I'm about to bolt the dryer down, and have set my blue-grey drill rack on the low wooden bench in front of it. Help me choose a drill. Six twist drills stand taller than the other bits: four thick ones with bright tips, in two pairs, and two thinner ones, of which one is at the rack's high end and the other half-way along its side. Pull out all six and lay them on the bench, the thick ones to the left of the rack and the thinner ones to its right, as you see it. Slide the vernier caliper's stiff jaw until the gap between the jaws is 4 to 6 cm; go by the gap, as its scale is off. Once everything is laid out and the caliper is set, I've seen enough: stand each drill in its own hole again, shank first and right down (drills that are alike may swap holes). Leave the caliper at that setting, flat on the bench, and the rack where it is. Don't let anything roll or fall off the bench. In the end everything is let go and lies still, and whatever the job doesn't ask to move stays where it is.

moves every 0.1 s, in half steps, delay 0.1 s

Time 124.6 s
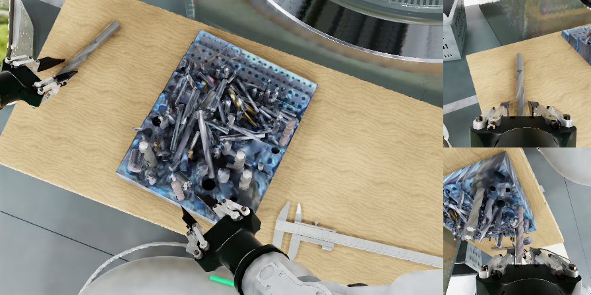C578 R487699269453571553426501433024e596593236 L430744334548570552573500432031e358621247

hold
hold
R492510509
R486522517
R483528518
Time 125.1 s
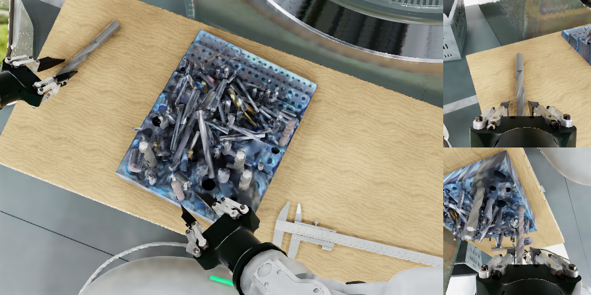C578 R485701270453571553426502432024e595594237 L430744334548570552573500432031e358621247

R484526517
R488522514
R491516511
R492514509e502526508
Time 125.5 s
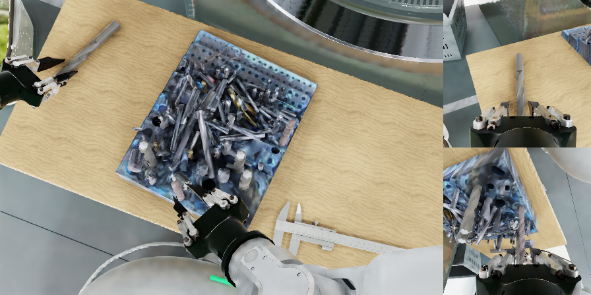C578 R483705273453571553426502432024e592599241 L430744334548570552573500432031e358621247

R492514507e506530505
R494512508
R495510510
R494510508
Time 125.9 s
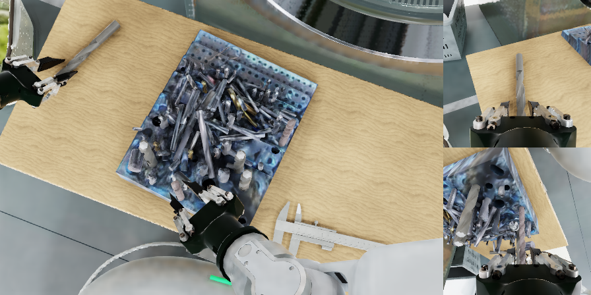C578 R482707275453571553426502433024e592602243 L430744334548570552573500432031e358621247

R494506502501500502476
R496502499501500502476e506512498
R499504498498500501485
R501504497498500501489
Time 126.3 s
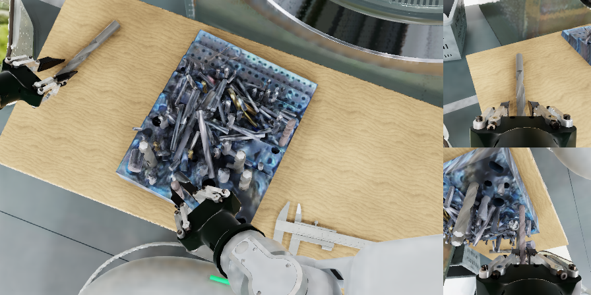C578 R481708275452570553427502432011e591604243 L430744334548570552573500432031e358621247

R502504499500500500489
R503504497500500500489
R503504497
R503504497
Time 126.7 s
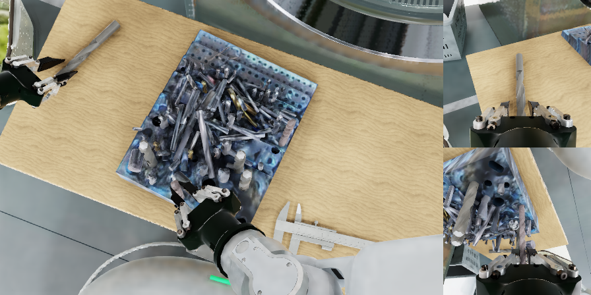C578 R481708275452570553427501432011e592603243 L430744334548570552573500432031e358621247

R501504497
R501504497
R501502497
hold
R501502497
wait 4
R501480497
R502456499
R495428506
R490410509
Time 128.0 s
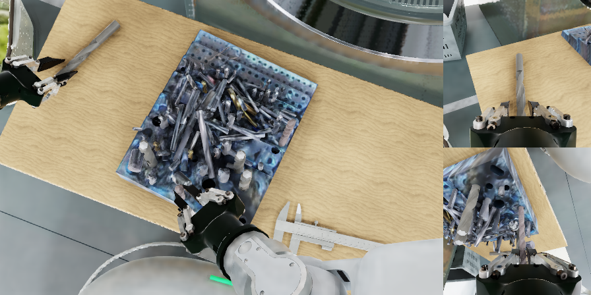C578 R482703274454572551426501432011e594600240 L430744334548570552573500432031e358621247

R488424510505500503490
R491424511500506508490e524480469
R495416510496512514490e532486461
R496402514497516516490
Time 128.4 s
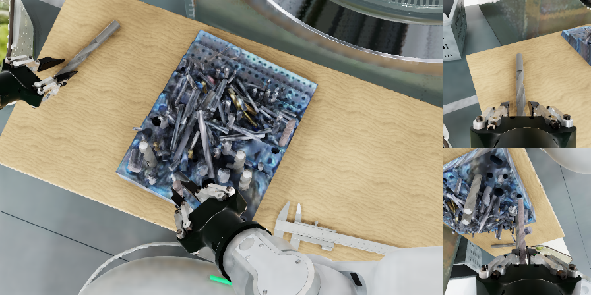C578 R483690273454573551423496436011e598594234 L430744334548570552573500432031e358621247

R493432511501510510490
R516446510501510510490
R542452501495514512490
R552444507496518514490
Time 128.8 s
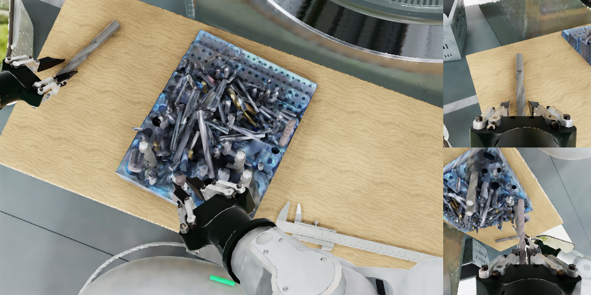C578 R487681273454573551418487444011e605592224 L430744334548570552573500432031e358621247

R558462505496518514490e566524408
R566478503496518514490e568540401
R571490501494518514490
R545490505499512511490
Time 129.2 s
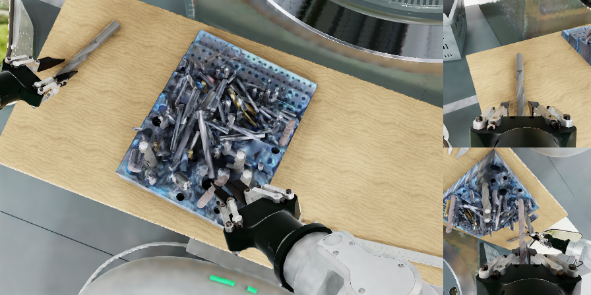C578 R499678271454572552414477455011e616597207 L430744334548570552573500432031e358621246

R548490506499514509490 L499482498503510503500
R559492500495514512490 L496464495506520506500
R574492502493518513490 L497452499506522506500
R549490508499514509490 L504470499503512501500
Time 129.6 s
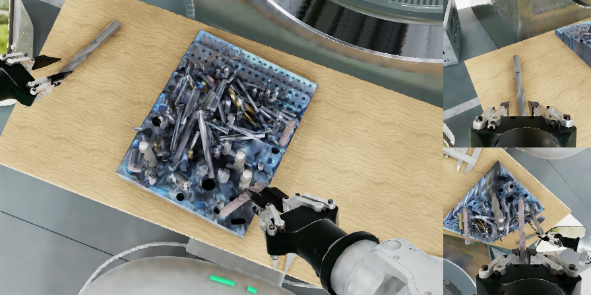C578 R511680269454572551412469464011e623602191 L428739332551571548565505424031e356621242

R547488508499514509490 L514460485504512501500
R559492502495514510490 L520448464506518505500
R575492506495520512490 L526434463508522504500e480516422
R554488512500516508490 L526456475506514500500e488518449
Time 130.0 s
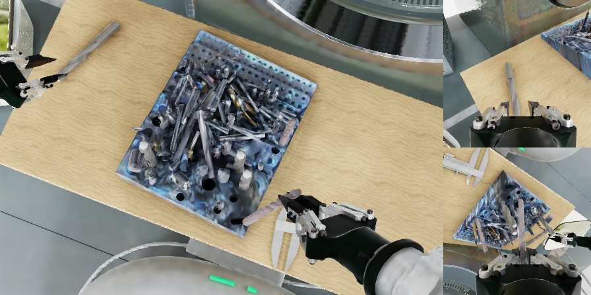C578 R521680268453572551412461474011e625608174 L430730328554572545556510417031e354621233

R547488510499514509490 L528466468504512501500
R551490509497516509490 L533464452506520505500
R562492512497520509490 L541450450507522502500
R545490511498514507490 L530464463504516501500
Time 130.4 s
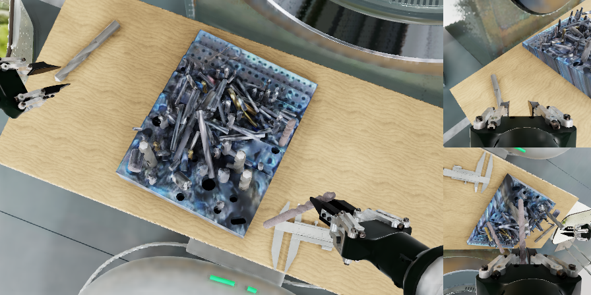C578 R530681267454572552412454485011e625614162 L435723320557571541546515412031e352623223

R525488513484534522490 L528466462507518502500
R510488513470556539490 L531460451508522504500
R509488514473550536490 L534460454508522504500
R508490512468558539490 L522478476533546519500
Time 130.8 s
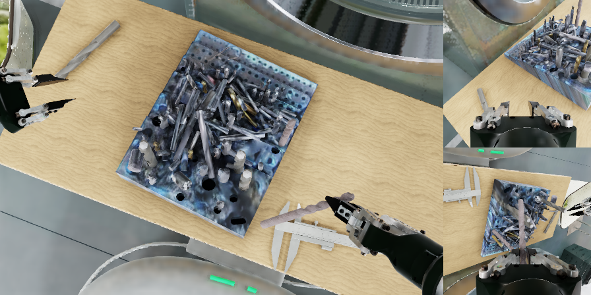C578 R531680266453572552425437520011e625616158 L439716312560571537533520408031e351623216

R509492514457574551490 L510494491559572534500
R507492510452580555490e501512502 L504500492564578539500
R507492510452580555490e501514502 L505500496564578539500
R506486513455578556490 L507498496565578540500
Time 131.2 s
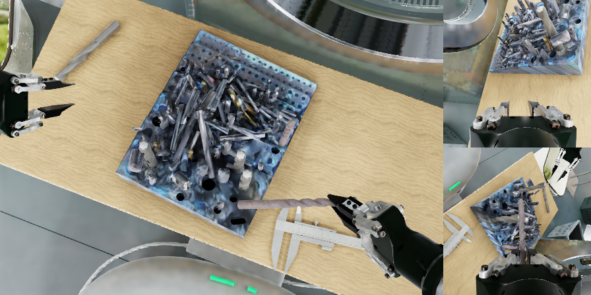C578 R531681267454572551482435574011e625617158 L440715312561570537473562426031e351622215

R508488512455578556490 L505498496565578540500e501508496
R524518516469554535490 L507498496559574534500e501510496
R539546519486530515490 L506500498553566529500
R538548513492520509490 L502502499541548525500
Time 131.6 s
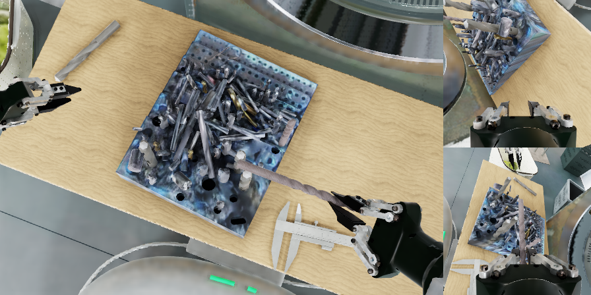C578 R533684268453571552530457585011e625619158 L440715312561571536429569486031e351623215

R537550511492516509490 L503500497536542522500
R538556513492516509490 L507498496540548521500
R545564515490518509490 L505498496541550523500
R531540511495512506490 L501502496524530516500
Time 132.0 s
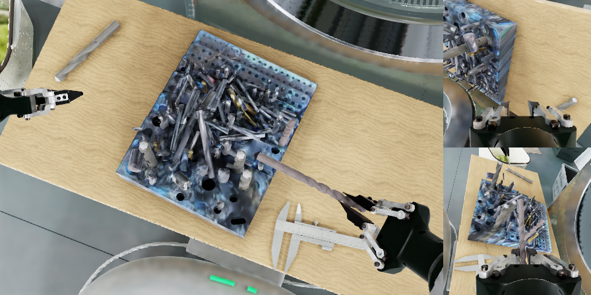C578 R539696269453571552542466584011e624620157 L440714312561571536421553531031e351623215

R533542513495512504490 L502500499526532517500
R536552516494516506490 L504500499538546522500
R545564515490518509490 L506498498541550523500
R531542511495510506490 L501500497526530515500
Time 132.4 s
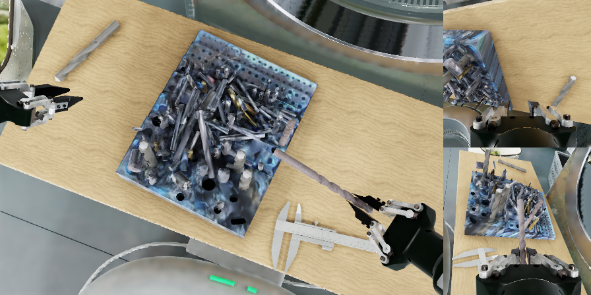C578 R544705270453571553551473581011e625621158 L441714312561571535427533559031e351622215

R533542513495512504490 L510488486513518507500
R536552514494514506490 L520476469508520504500
R544566513490516507490 L526468463508522504500
R533542513495512504490 L518478476505514503500
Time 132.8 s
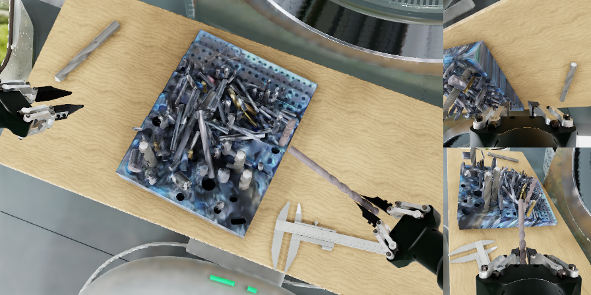C578 R550717271454571553561483577011e625622161 L443711308562571532437521575031e351621212

R531540513495510504490e502514512 L522474470505514503500
R532550515494514508490 L525466459508518504500
R544560522494516508490 L533458450509522501500
R531538520497510503490 L523474466504516501500
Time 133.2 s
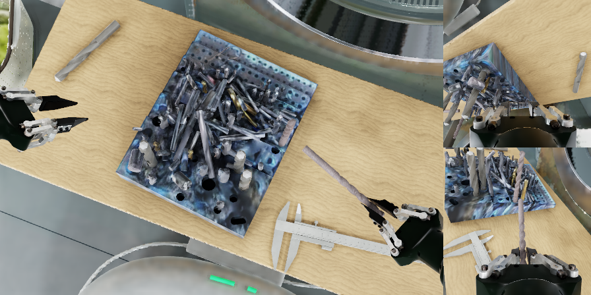C578 R555727273454570554569491572011e626624164 L447704301565571528446516583031e351621208

R525540513493512504490 L525472465505516503500
R519546513492516509490 L527462454509520503500
R522554510492516509490 L534456448509522501500
R515546508495508504490 L537474457509522501500
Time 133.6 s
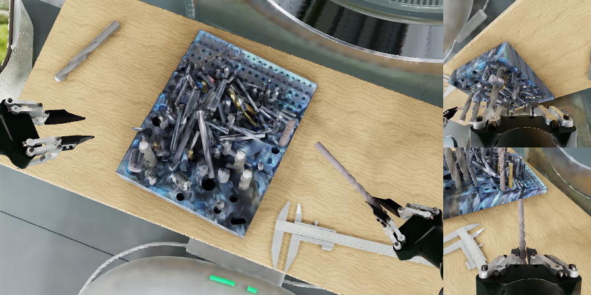C578 R558737273455571554577500564011e626627169 L452698293567571523457511590031e351620204

R509534510 L538492467509522503500
R505524511 L535498472507518502500
R505520509 L530498476504516501500
R505510509 L519500486503510501500
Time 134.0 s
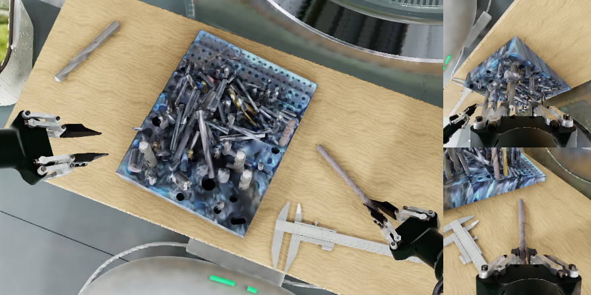C578 R559743274455571554577501564011e626629173 L458697287568571518468506595031e351619205

R507504508501498497516 L513506494503510501500
R507500508501498497516 L512512498504510501500
R507498508501500497514 L510514499504510501500e500510519
R504498507501500497505 L508516500503510501500e500510519
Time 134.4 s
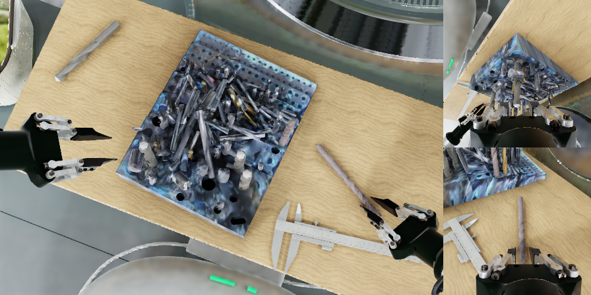C578 R559744274455571554577501564026e626629174 L460698287568571516475503597031e351620208

R504498507 L511512501504510501500
R504496505 L509512501504510501500
R504498505 L506510500502508499500
R501498504 L502506499
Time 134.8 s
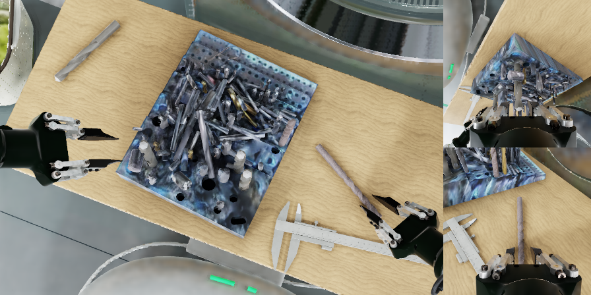C578 R559744274455571554577500564026e626629174 L462700287570571513481500598031e351620211

L500504500
hold
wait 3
L513512500
L522524504
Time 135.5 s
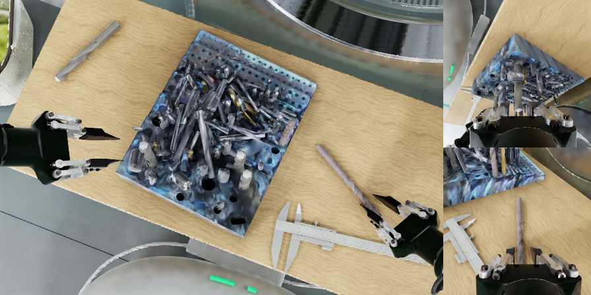C578 R559744275455571554577500564026e626629174 L462701287569571513482500598031e351620213

L526526502
L521524502
L518520503
L513516502
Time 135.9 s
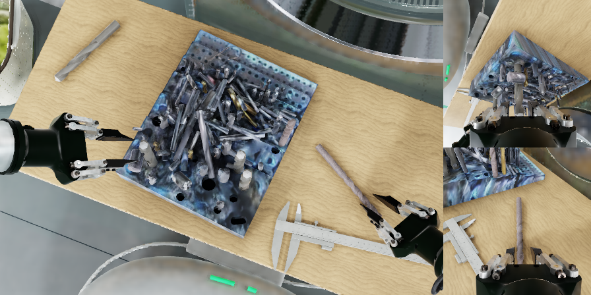C578 R559743275455571554577500564026e626629174 L468706288570571512482500598031e351620221

L511512503
L511512501
L511512501
L509512501
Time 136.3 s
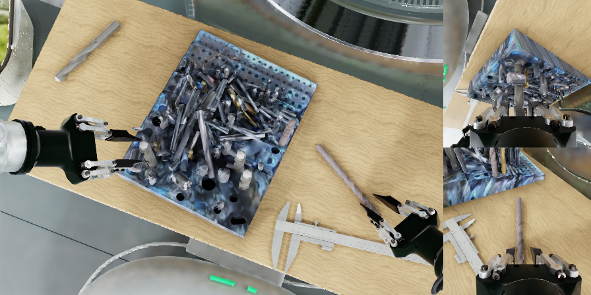C578 R559743275455571554577500564026e626629174 L470708288569571512482500598031e352620225

L509510501
L505506503500498500469
L503502501500500500469
L500500500500500500480
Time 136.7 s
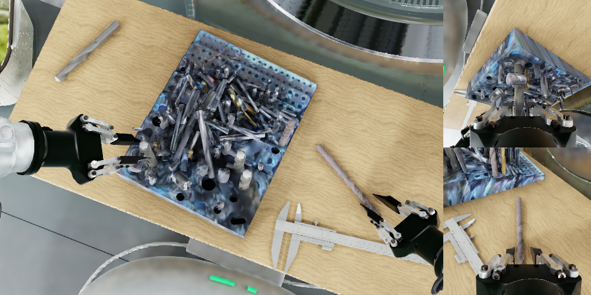C578 R559743275455571554577500564026e626629174 L471710289569571513482500598016e352620227

L499500498500500500486
L500500500500500500486
L500500500500500500486
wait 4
L500474500
L500450500
L504426501
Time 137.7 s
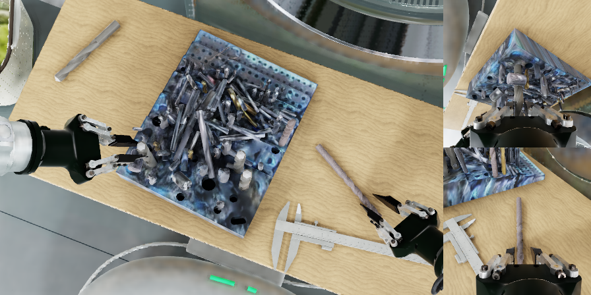C578 R559743275455571554577500564026e626629174 L470706288569572512481501598016e352621225

L505420503
L507426502
L504428507499492498490
L499424509495484497490
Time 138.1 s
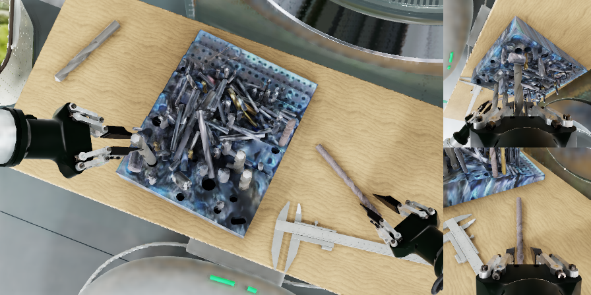C578 R559743275455571554577500564026e626629174 L470693288569572513479503598016e351623218

L497418511497480497490
L499442509499488498490
L481464525499488498490
L458476540495482497490
